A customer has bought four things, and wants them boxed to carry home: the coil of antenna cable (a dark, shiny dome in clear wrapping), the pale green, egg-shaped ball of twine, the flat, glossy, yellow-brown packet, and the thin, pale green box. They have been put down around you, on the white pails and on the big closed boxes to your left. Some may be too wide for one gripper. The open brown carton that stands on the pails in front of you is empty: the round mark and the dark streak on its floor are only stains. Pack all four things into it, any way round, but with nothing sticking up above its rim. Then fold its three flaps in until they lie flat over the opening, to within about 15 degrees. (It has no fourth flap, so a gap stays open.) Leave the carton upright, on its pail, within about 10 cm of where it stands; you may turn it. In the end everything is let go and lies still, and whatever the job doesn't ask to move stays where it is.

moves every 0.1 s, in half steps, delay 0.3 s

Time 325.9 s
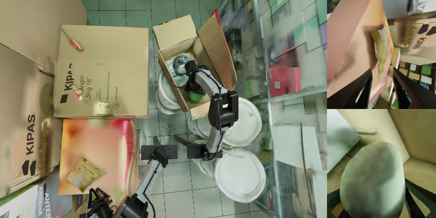C581 R569722304535593486588462471082 L424701171442544568470410533045

hold
hold
hold
L504502501
L504502501
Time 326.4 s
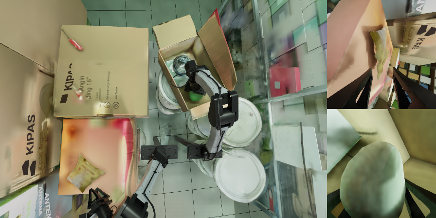C581 R568722304535593486588462471082 L424701171441544568470410532045

R500498500500500500517 L504502501
R500498500500500500517 L503502503
R500498500500500500510 L501502503
L501502503
L501502503
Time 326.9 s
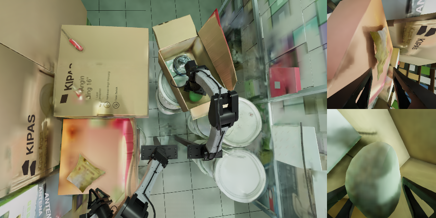C581 R568722304535593486588462471093 L424701171441544568470410532045

L501502503
R497488503 L501502503
R492476505 L501502503
R481452510
R470428518
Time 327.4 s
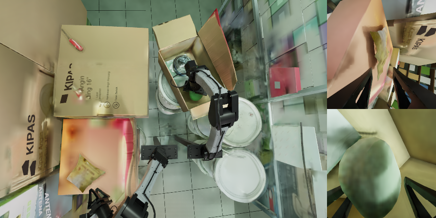C581 R568722304535593486588462471098 L424701171441544568470410532045

R463402529510500502500
R458384531512500502500
R476374508521492512500
R494372487528482521500
R506372462528474528500
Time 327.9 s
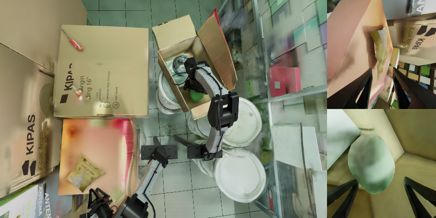C581 R566711303537591480588459475098 L424701171441544568470410532045

R511382455527468531500
R515402448523466530500
R513414443521464529500
R511424438524460528500
R509428435526460527500
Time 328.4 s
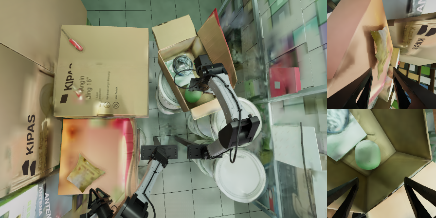C581 R569687297524597501595477480098 L424701171441544568470410532045

R505436436527460525500
R501442441529460524500
R493464463519468518500
R487482484510478512500
R484498498504486508500
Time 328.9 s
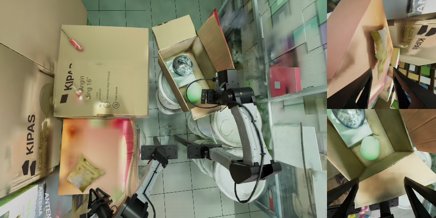C581 R574673283507597522600494497098 L424701171441544568469410532045

R485502499502492507500
R489500500502494505500
R489498500502496505500
R492498499
R496496499
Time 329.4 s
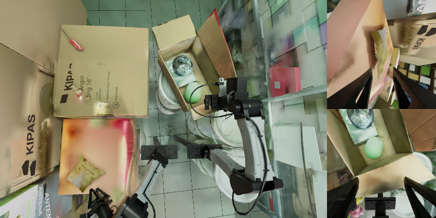C581 R573671281502596526600497505098 L424701171441544568469410532045

R498496499
R500496500
hold
hold
hold
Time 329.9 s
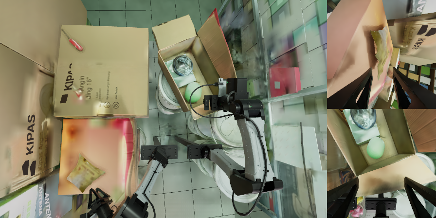C581 R572671281500596527600499506098 L424701171441544568469410532045

L485516511
L469532520
L464536533
L463532542508500495500
L467522541510498495500
L471512538510498495500
L470504540510498495500
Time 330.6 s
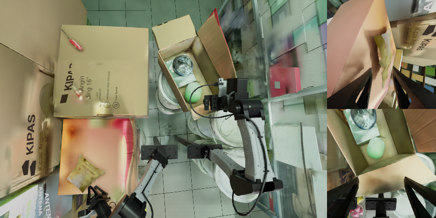C581 R572670281500596527600499506098 L419707174441546566472411536045

L467498541510498497500
L481498533506498496500
L485500535505500493500
L486500531501500492500
L484500532498502493500
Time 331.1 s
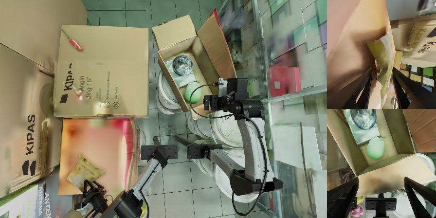C581 R572670281500596527600499506098 L413710180439542567472409532044

L490500526496502492500
L492500521496500492500
L493500519496500492500
L490500520496500494500
L489500524494502493500
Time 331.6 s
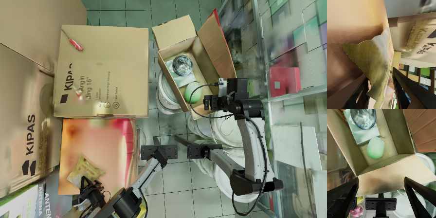C581 R572670281500596527600499506098 L410710183439541568472409530044

L489500524494502493500
L492500521496502494500
L496500516496502494500
L500500513496502494500
L500500511495502496500
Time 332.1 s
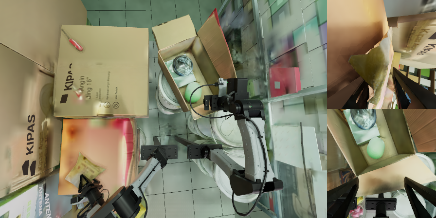C581 R572670281500596527600499506098 L408710185439541568471409530044

L500500511495502496500
L500500511495502496500
L500500511495502496500
L500500506
hold
hold
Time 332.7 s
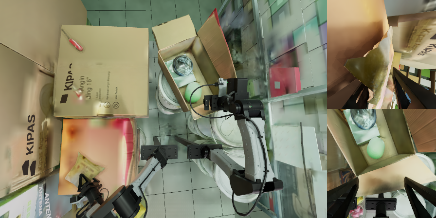C581 R572670281500596527600499506098 L408710187441543568470410531044

hold
L501502498500500500495
L503506497499500502495
L503506497499500502494
L504508495501500503494
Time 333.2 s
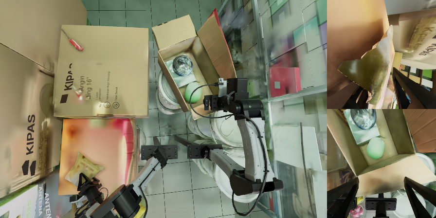C581 R572670281500596527600499506098 L407710187441545567469411532042

L502508494501500503494
L502508494501500503494
L500506494500500504494
L500504494500500504494
L500498494500500504494
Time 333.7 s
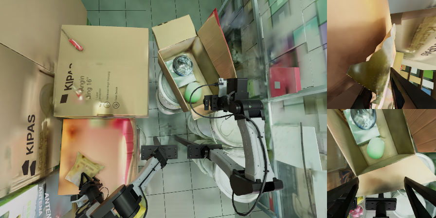C581 R572670281500596527600499506098 L408711187442546567467411532032

L500492494502500505495
L500468494502500505495
L498444493500500504507
L495406490499500508500
L485368484496500516500
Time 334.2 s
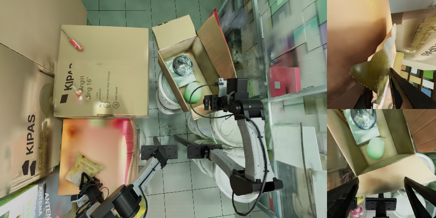C581 R572670281500596527600499506098 L409711188442546567466411532030

L470374478495502526500
L462400475494502532500
L469432480498502529500
L477448487500502523500
L479448488502502522500
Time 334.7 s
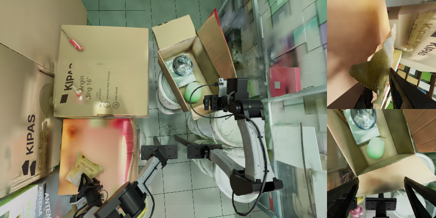C581 R572670281500596527600499506098 L411701188445551567460414533030

L479448488502500522500
L479452488502500522500
L484458492504500518500
L489468496503500514500
L495480496501500509500
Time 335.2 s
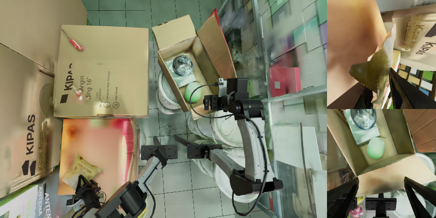C581 R572670281500596527600499506098 L410699187445550567462413533030

L499492497
L500498496
L500502496
L501502496
hold
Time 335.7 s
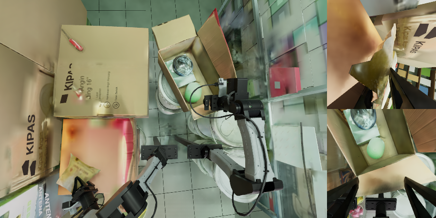C581 R572670281500596527600499506098 L408694187442544568469410532030

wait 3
R500498496500498500494 L508504529500506494500
R501498492502498501494 L519504558502512490500
R504496491502496501488 L528506579502516488500
R503498486500496500488 L529512600501520485500
R501504485498494499488 L526520606503522482500
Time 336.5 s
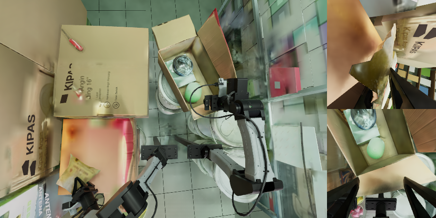C581 R573670281500596528600499506093 L408693188442545568469411533030

R500506483497494501488 L525522603501520479500
R503508480497494501488 L518518601501518479500
R501510479496494500488 L512514599499516480500
R501512479496494500488 L505512596498516482500
R500512478495494502488 L505510594498514482500
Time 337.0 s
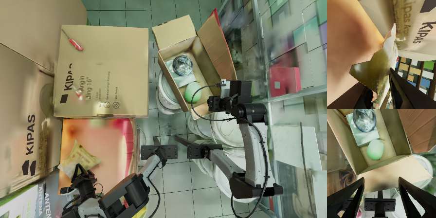C581 R574667280500595532600498507069 L410691207454547575472412538030

R500512477495494502488 L504508591497512484500
R500510478495494502488 L501504588495510485500
R500512478495494502488 L507500590495508485500
R500514477493492502488 L509500589493508485500
R498514476493492502488 L513500586493506485500
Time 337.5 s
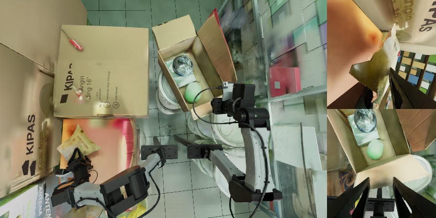C581 R575666278499594534600498508045 L408688225465550579476413544030

R498512476493492502488 L522500583492506486500
R498512476493494502488 L530500580490504488500
R500514477493494502488 L537500578490502488500
R500514477495494502488 L549508574488500487500
R498514476495492502491 L559516569486500486500
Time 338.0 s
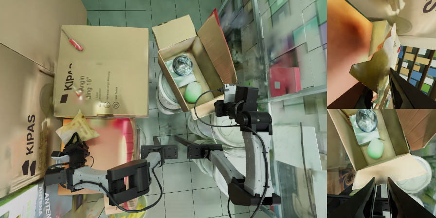C581 R575665276498593536599499510022 L408683243472552580481415549030

R498512476493492502493 L563520564486498486500
R498514478493492502495 L566522559485498488500
R498516478493494502500 L567524555485496488500
R498518478495494502500 L570528552485496488500
R498518478495494502500 L570528548485496488500
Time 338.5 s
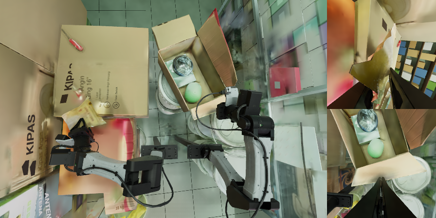C581 R576665274497593537599499512000 L419678259475556579485417554030

R498520478495492502500 L570530546485496488500
R497520480495492502500 L569530543486496491500
R497520480495492502500 L569530543486496493500
R496518482495492502500 L570530541486496493500
R496518482496494500500 L566530540488494493500
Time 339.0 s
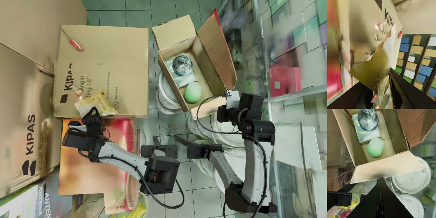C581 R577665271496592538599499514000 L433676271479559578488419558030

R496518482496494500500 L564530539488494493500
R496520482495494502500 L564528539488494493500
R497520484495494502500 L562528540488494493500
R497520484495492502500 L560526540489494496500
R496518483495492502500 L559526537489492496500
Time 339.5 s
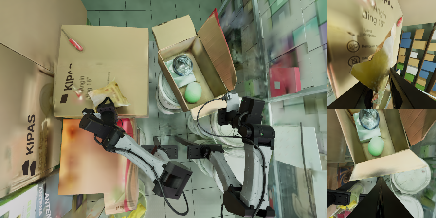C581 R577666269495592540599498516000 L449674283483560578492420560030

R496518483497492503500 L558526534489492496500
R496520482497492503500 L558526534489492496500
R496520482497492503500 L558526534488492498500
R496518483495492502500 L556526534488490498500
R495518485495492502500 L554524533487490500500
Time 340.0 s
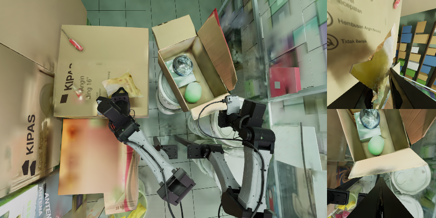C581 R578666266494591541598498517000 L464671294489560579497420560030

R496520483495492502500 L551520534489490500500
R496520482495494502500 L551516536491490501500
R496520483497494503500 L550512538492488504500
R494520483495492502500 L550508544492488504500
R493522485494492504500 L546506547492488505500
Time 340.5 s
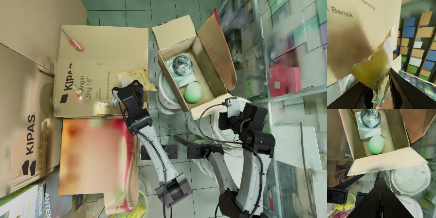C581 R578667264494590543598498519000 L481672302495562578499422562030

R494524487494492504500 L543508550492488505500
R493526489494492504500 L546514549492488505500
R493526491494492504500 L546516547491488507500
R492526493497492503500 L548518548491488507500
R492526493497492503500 L549516551493490508500
